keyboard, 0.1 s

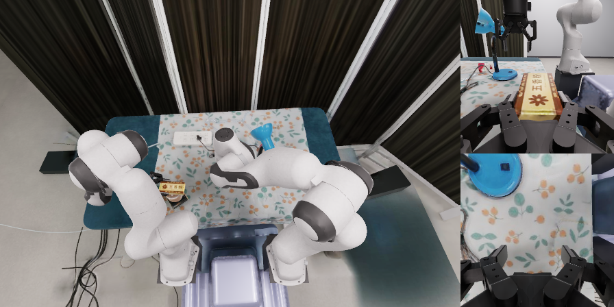R -22 1054 503, 1 100 0, -8 0 -100, 76. L -305 1079 444, 98 17 -6, -6 -2 -100, 52. Camera 1229, 0 86 50, 100 0 0

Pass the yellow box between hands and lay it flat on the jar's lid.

L> x22
